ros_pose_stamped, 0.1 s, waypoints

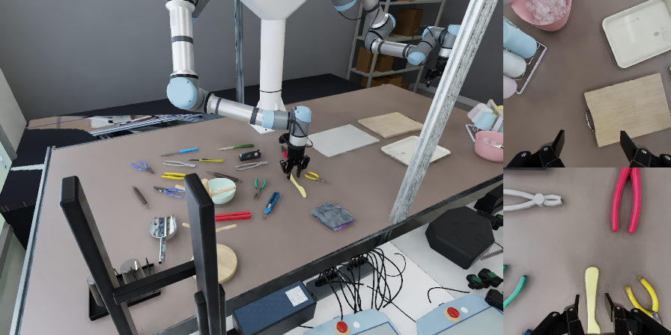R 589 -216 24, 0 0 -100, 12 99 0, 46. L 478 812 248, 1 -3 -100, -34 -94 3, 88. Camera 1445 -870 789, -74 38 -56, 45 89 0
right_pose: {position: {x: 0.5892, y: -0.2165, z: 0.0240}, orientation: {x: -0.061, y: -0.998, z: 0.001, w: 0.002}}
right_gripper: {position: 0.0455}
left_pose: {position: {x: 0.4779, y: 0.8117, z: 0.2481}, orientation: {x: 0.985, y: -0.172, z: 0.007, w: 0.016}}
left_gripper: {position: 0.0876}

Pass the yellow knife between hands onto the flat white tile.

right_pose: {position: {x: 0.5896, y: -0.2156, z: 0.0180}, orientation: {x: -0.068, y: -0.998, z: 0.000, w: 0.000}}
right_gripper: {position: 0.0451}
